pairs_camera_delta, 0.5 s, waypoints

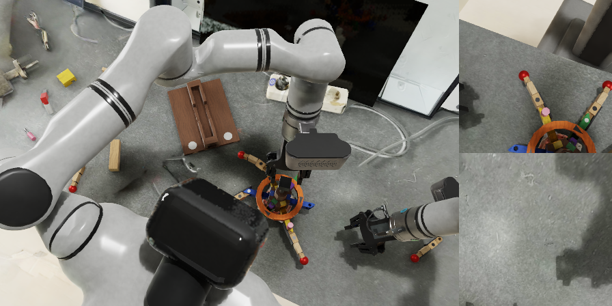R 269 178 910, -36 29 89, 25 94 -21, 32. L 116 48 857, -2 60 80, -100 -6 2, 47. Camera 1013, 0 -38 -93

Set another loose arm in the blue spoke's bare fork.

R: position x=+61 y=+25 z=+14 rotation rx=+2.8 ry=+8.4 rz=-8.1 grip=+1 | L: position x=-2 y=-6 z=+0 rotation rx=+1.0 ry=-2.6 rz=-11.7 grip=+1
